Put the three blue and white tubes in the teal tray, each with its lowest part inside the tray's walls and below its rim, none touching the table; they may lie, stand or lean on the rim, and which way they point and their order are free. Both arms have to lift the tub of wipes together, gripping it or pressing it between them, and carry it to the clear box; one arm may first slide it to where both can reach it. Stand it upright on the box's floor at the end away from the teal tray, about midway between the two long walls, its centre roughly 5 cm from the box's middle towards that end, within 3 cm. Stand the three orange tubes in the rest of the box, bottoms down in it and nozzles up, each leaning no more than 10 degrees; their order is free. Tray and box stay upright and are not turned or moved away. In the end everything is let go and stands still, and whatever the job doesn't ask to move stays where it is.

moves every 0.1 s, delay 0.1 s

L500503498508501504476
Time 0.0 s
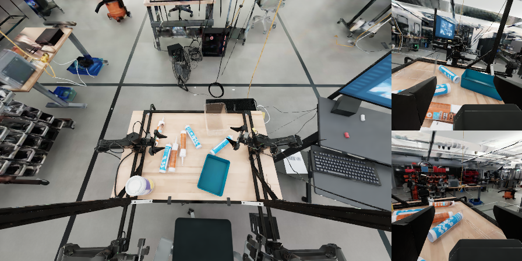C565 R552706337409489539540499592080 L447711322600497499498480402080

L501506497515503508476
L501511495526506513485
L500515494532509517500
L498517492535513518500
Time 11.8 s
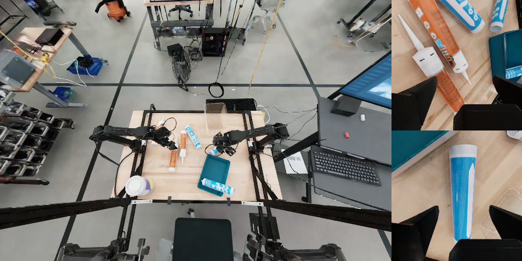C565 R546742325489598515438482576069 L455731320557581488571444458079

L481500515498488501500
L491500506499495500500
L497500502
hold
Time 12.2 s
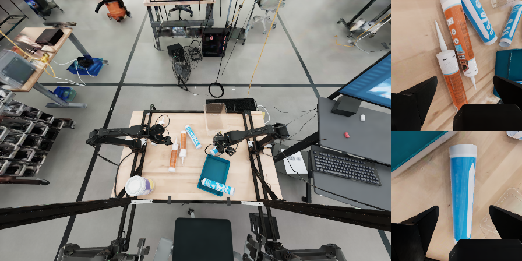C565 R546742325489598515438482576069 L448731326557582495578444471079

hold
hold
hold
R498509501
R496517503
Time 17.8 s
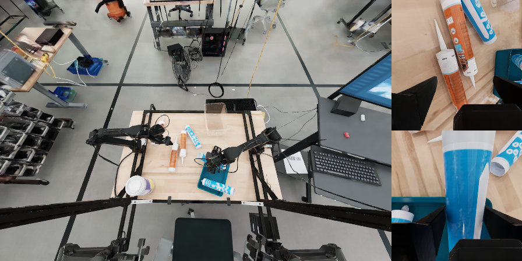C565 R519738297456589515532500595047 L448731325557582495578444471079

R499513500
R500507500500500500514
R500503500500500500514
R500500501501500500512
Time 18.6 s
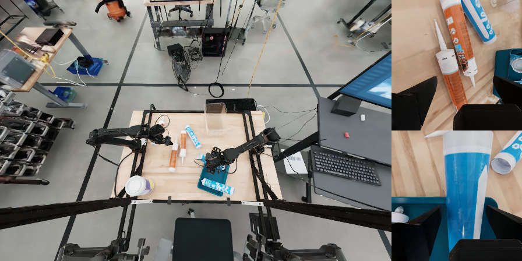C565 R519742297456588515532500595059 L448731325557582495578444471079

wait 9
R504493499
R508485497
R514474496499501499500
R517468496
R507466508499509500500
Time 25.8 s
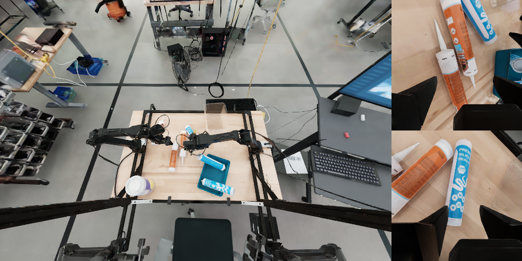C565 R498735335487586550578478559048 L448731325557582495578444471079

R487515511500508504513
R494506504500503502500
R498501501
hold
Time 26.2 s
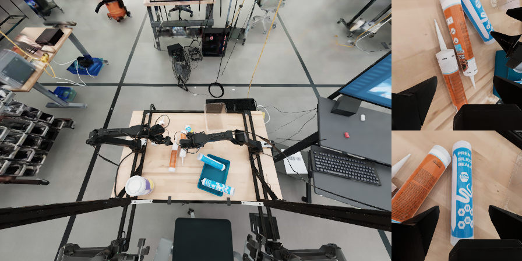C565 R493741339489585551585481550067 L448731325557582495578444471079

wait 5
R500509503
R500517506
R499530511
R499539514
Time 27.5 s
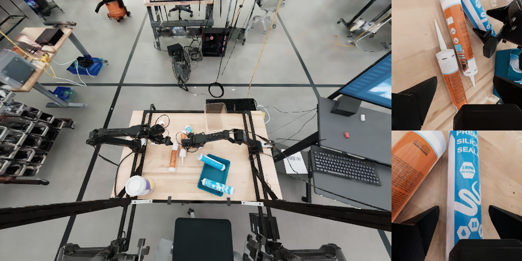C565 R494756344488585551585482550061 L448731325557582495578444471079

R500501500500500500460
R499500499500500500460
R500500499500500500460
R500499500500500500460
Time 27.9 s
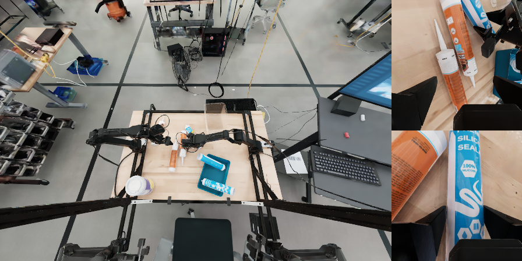C565 R494757344489585551585482550047 L448731325557582495578444471079

hold
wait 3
R499493500
R498485499
R499473497
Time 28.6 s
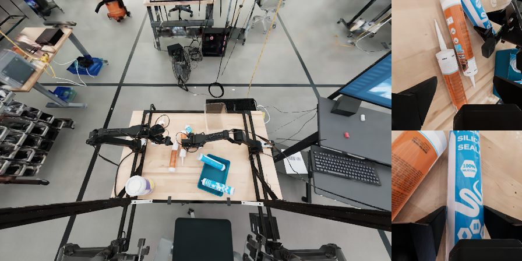C565 R494756344489585551585481550047 L448731325557582495578444471079

R499464497501499501490
R509458485501493498490
R518456475501487495490
R527457464500482494490
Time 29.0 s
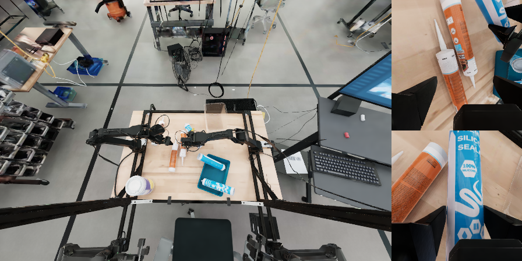C565 R495742341488585551581479554047 L448731325557582495578444471079

R531457459498480494490
R532459453496482498490
R531462450494484502490
R530467446492484504490
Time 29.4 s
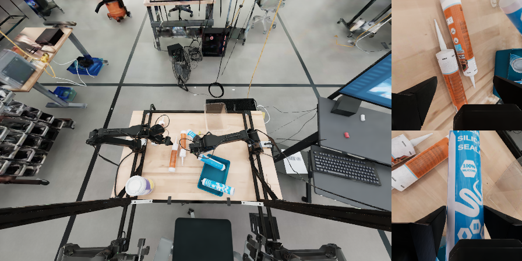C565 R507725323480588543563478574047 L448731325557582495578444471079

R529470444491483505490
R531476442490482504490
R532479441488481503490
R535488440484483500490
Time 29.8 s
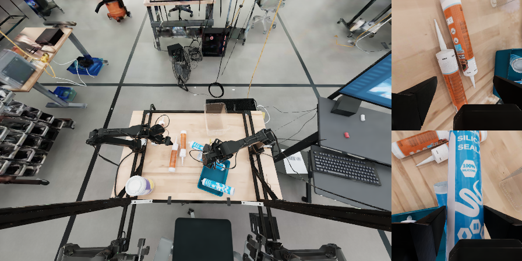C565 R521712298466591522542494591047 L448731325557582495578444471079

R539496440482486497490
R543508445479495490490
R546515448477501484490
R538520461481505484490
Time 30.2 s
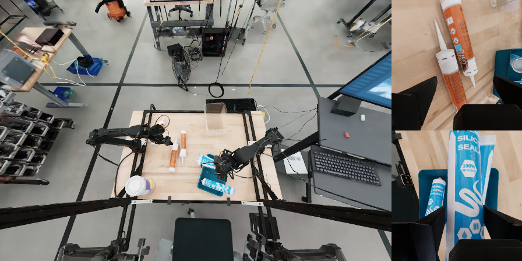C565 R535713278473596496533513593047 L448731325557582495578444471079

R529523471486505486490
R514520486493503493490
R504516494497501498490
R500508499
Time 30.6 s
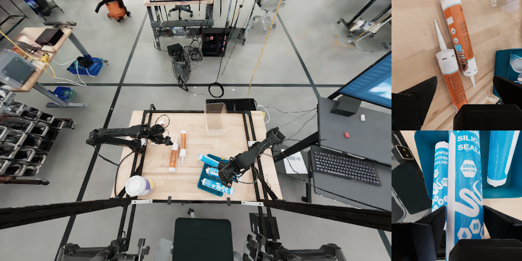C565 R546721268488597481542522588047 L448731325557582495578444471079

R499502500
hold
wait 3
R500507500
R500514500
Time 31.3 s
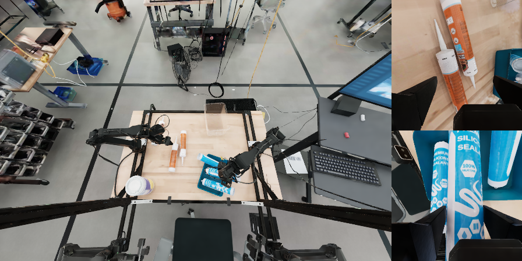C565 R545723268487597481542523588047 L448731325557582495578444471079

R501529500
R500539499
R500536500
R500528499
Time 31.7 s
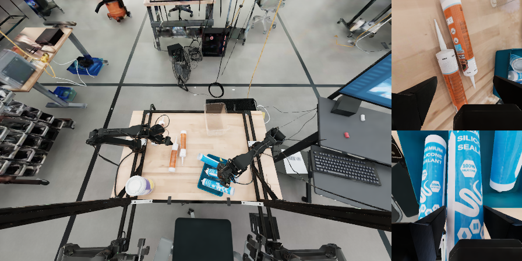C565 R546735268487597481542523588047 L448731325557582495578444471079

R500518499
R500513500
R499506499501499500514
R500502500501499500514
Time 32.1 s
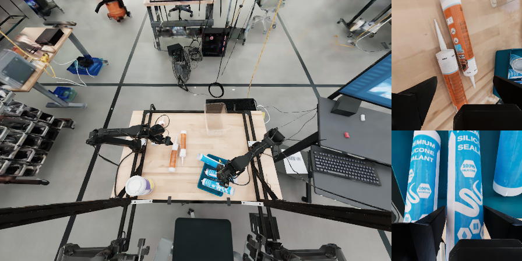C565 R546742268487597481542522588047 L448731325557582495578444471079

R500500500500500500512
hold
hold
hold
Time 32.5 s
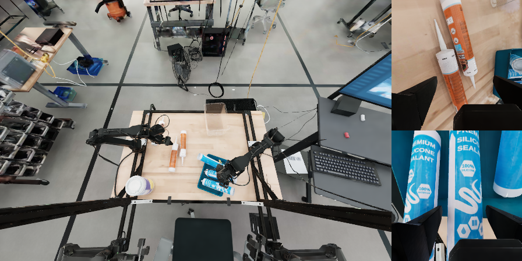C565 R545741268487597482541522589059 L448731325557582495578444471079

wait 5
R500493502 L500506502499498503480
R500486504 L501510504497496506480
R499472507 L503520507493491512487
R500463510 L504528509490487516500
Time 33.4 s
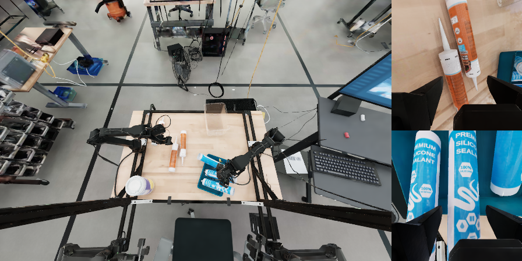C565 R545738269487597482541522588059 L448734326552585495582448476061

R509463509498495506500 L502524507492489513500
R517468507496491512500 L501517505495493509500
R528471504493485520521 L501507502498497504500
R534470502490481527521 L501502501
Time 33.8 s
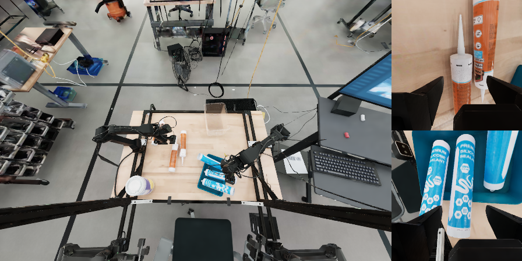C565 R550724272478595476531530590063 L449742329539592493592461492060

R533475501490481528513
R529479500490484526500
R520486500492489518500
R513492500495493511500
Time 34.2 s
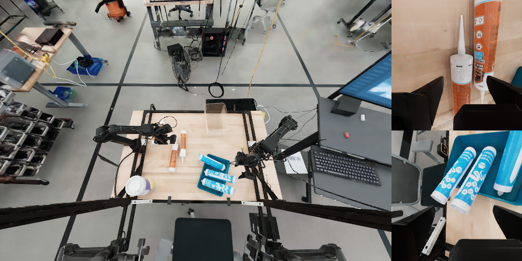C565 R562714273455578455495547588079 L449742329538592493592461493060

R505496500497497505500
R502498500
hold
hold
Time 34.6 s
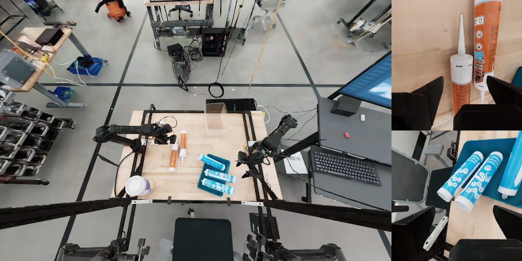C565 R564713273452572451488550586079 L449742329538592492592461493060

hold
L503508499
L507517499
L512530498
L515538497
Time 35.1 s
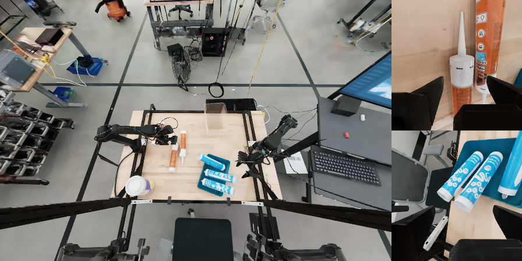C565 R564713273452572451488550586079 L451747329538592492592461492060

L512533498
L509522499
L504510500499500500460
L501503500500500500460
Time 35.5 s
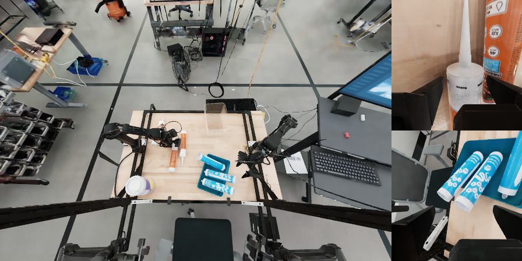C565 R564713273452572451488550586079 L455758328538592492592461493054

L499500500500500500460
L500500500500500500460
L499501499500500501460
hold
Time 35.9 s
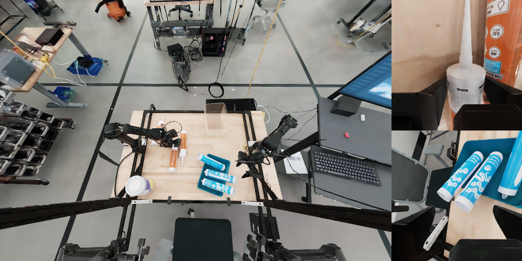C565 R564713273452572451488550586079 L455758328538592492592461493048

hold
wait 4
L501493501503500499490
L501487501507500499490
L501472501516500498490
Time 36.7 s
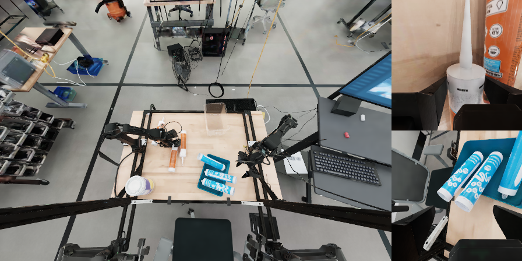C565 R564713273452572451488550586079 L455757328538592494592462491048

L501459501523499497490
L499447495530499497490
L498443490534498497490
L498447485530499497490
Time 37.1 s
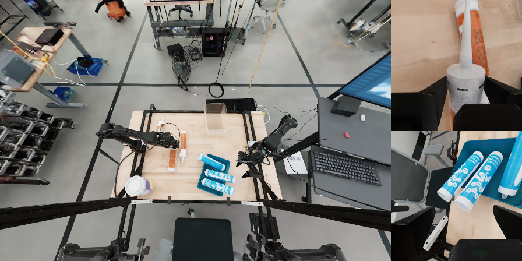C565 R564713273452572451488550586079 L455741327540588526591465478048

L497455485525499498490
L503465490518500498490
L509471495513501498490
L526468508510503497490
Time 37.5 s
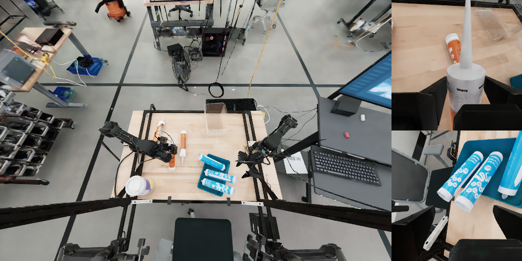C565 R564713273452572451488550586079 L456724322542574552590472467048

L541462516508505496490
L551458525508507496490
L554456527507508495490
L554456529508509494490
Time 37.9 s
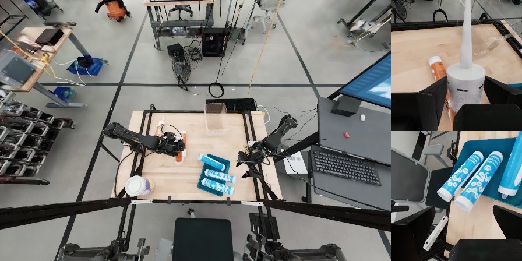C565 R564713273452572451488550586079 L472710329550566556586473457048

L554456528509511493490
L554455528510511492490
L554454528511512492490
L552453529513512491490
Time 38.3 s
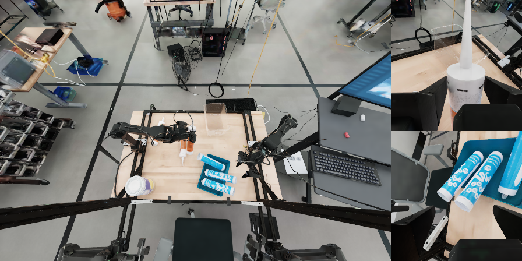C565 R564713273452572451488550586079 L494694340563555555575472441048

L551452529515512490490
L551451529516512488490
L551452529516513487490
L551459532518513488490
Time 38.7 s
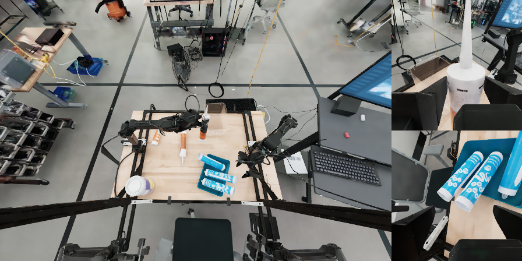C565 R564713273452572451488550586079 L516677352579535551560476424048

L553465534520513488490
L549481533521512491490
L544493529522511494490
L530500520517507496490
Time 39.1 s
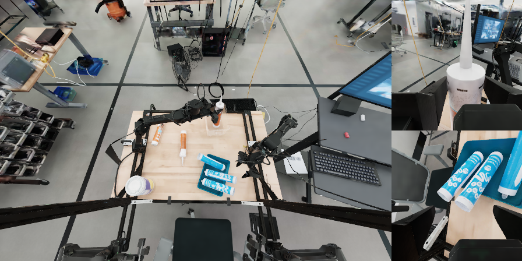C565 R564713273452572451488550586079 L537668366590512541542490410048

L518500512511504497490
L507497505505502498490
L501495501
L499496500
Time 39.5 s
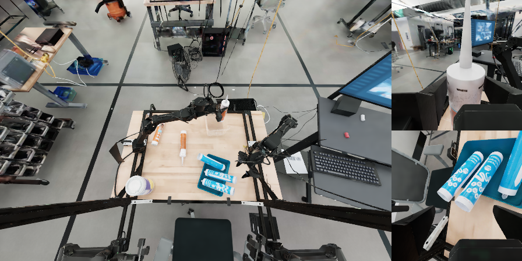C565 R564713273452572451488550586079 L544670371593505536536502407048

L499496499
L499495499
L499496500
L499496500
L499498500
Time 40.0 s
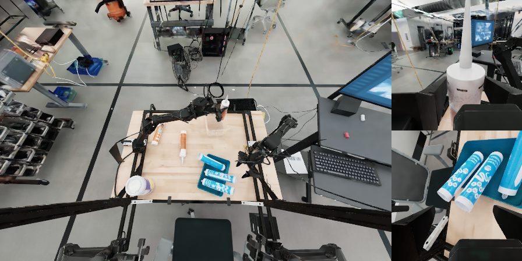C565 R564713273452572451488550586079 L544670371593505536536502407048

L499498501
hold
hold
hold
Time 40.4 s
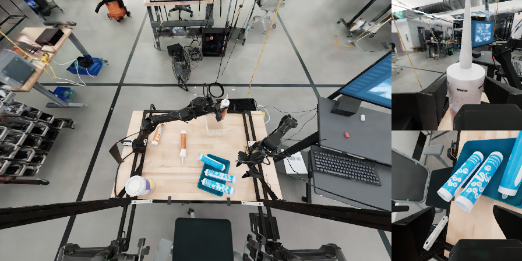C565 R564713273452572451488550586079 L544669371593504536536502407048

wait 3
L505507501499500501490
L509514503
L514532507499500502490
L518547508499500503490
L513557506
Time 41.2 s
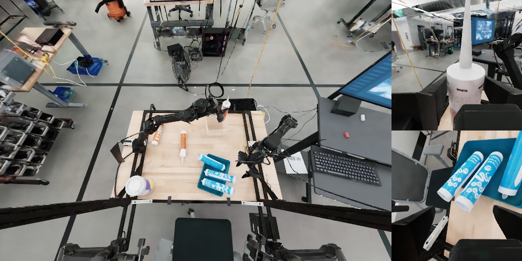C565 R564713273452572451488550586079 L548677372593506536536501407048

L506560503
L502556501
L502551501
L502539501
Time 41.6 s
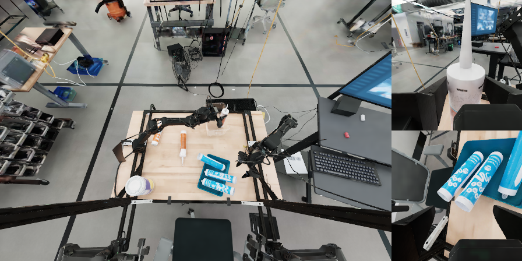C565 R564713273452572451488550586079 L550700374593508536536502407048

L501529500
L500518500
L500513500
L500507500499500500514
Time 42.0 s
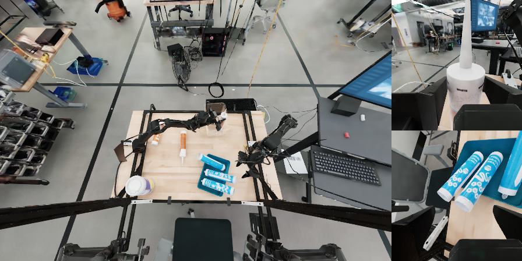C565 R564713273452572451488550586079 L550711374593508536536502407048

L500504500499500500509
L500502500500500500508
hold
L500505500
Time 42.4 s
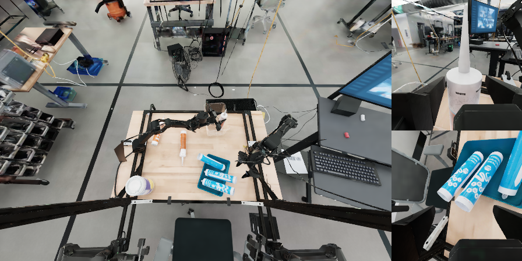C565 R564713273452572451488550586079 L550710373593506536536500407056

L500505500
L500505500
L500502500
hold
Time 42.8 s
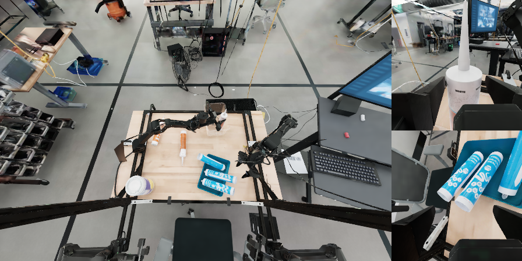C565 R564713273452572451488550586079 L550711373593506536536500407056

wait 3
L495501498
L490502496
L477504491500500501500
L467503487
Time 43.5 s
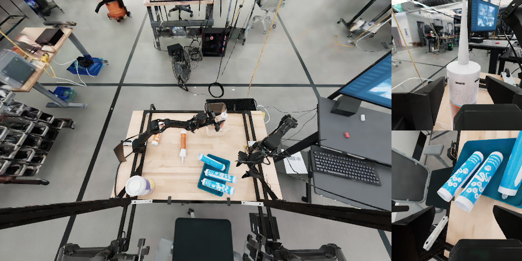C565 R564713273452572451488550586079 L547712372593507536536501407056

L463502477498503506500
L463499470497505511500
L460497457499509516476
L456498448501512520476
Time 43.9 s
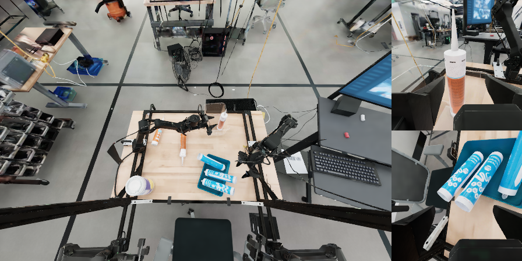C565 R564713273452572451488550586079 L532712362593518531532502405052

L453498445502515521484
L453498446502516519500
L452498447502517517500
L451499446503518515500
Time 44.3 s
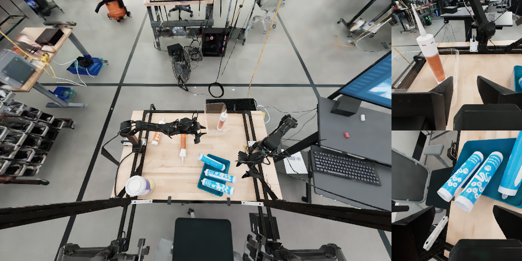C565 R564713273452572451488550586079 L513710340590542513510510401033

L449498447503519513500
L449497448502519511500
L448496450502520510500
L447497450501521509500
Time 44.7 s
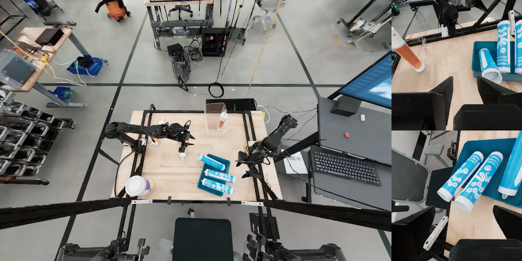C565 R564713273452572451488550586079 L493708319581558491481512402033

L446496450501523508500
L445496451501524507500
L444496452500525505500
L443496453499526504500
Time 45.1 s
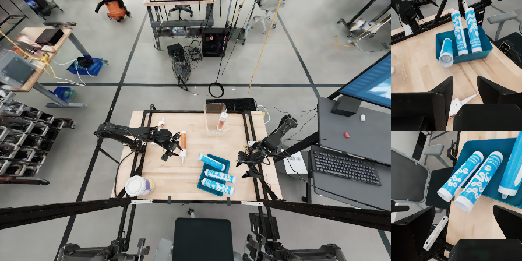C565 R564713273452572451488550586079 L471706299568566468450509414033

L442495455498527503500
L441494455498528503500
L440494457497530502500
L439493459496531501500
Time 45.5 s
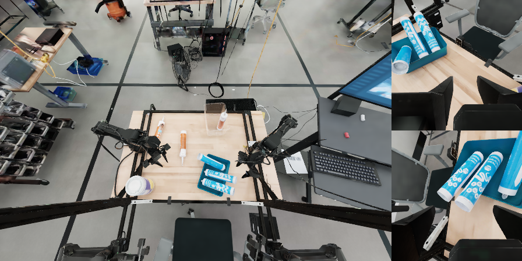C565 R564713273452572451488550586079 L448704280548567443421504438033

L437493462495532501500
L435494462495534501500
L438496467495534500500
L442499472496533499500
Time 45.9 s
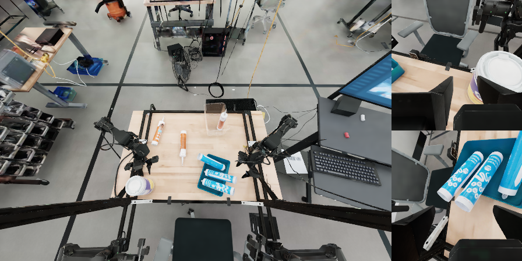C565 R564713273452572451488550586079 L423701265516563424402499479033

L459501482497523499500
L473502489498515499500
L489501495499507500500
L497500498
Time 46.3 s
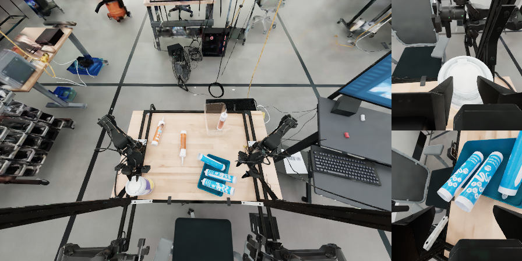C565 R564713273452572451488550586079 L408701258493559420400500508033

hold
hold
hold
L500501493
L499502486
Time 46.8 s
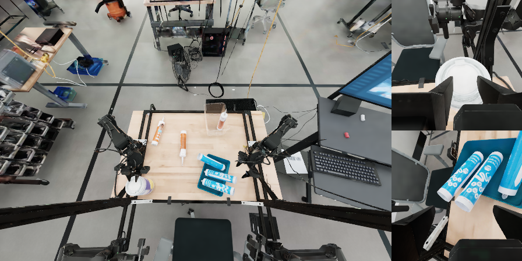C565 R564713273452572451488550586079 L408701257492559420401500510033

L497505470
L496506457
L495506457
L498505464
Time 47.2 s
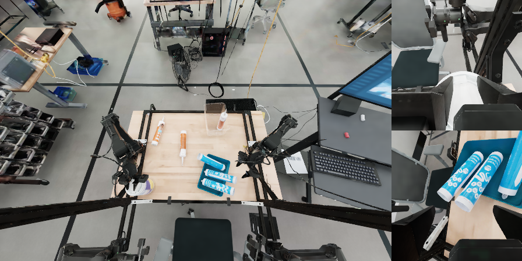C565 R564713273452572451488550586079 L407704244492559420401500510033

L498504474
L499503481
L499507489
L500512494
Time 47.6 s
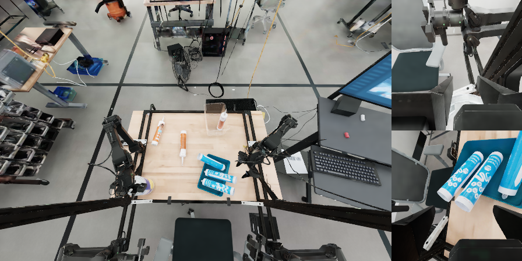C565 R564713273452572451488550586079 L406706235492560420401501510033

L500514496
L500513496
L499508501500501500500
L499504506499502500500
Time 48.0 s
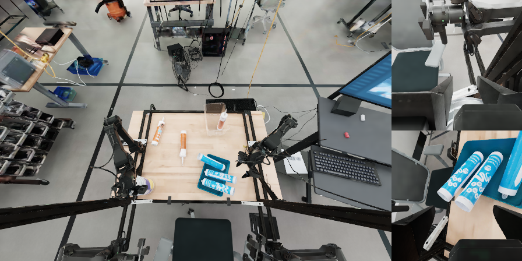C565 R564713273452572451488550586079 L406710233492559420401501510033

L500506514500504501516
L501509520501506500516
L505508527502508500530
L507508532503509500522
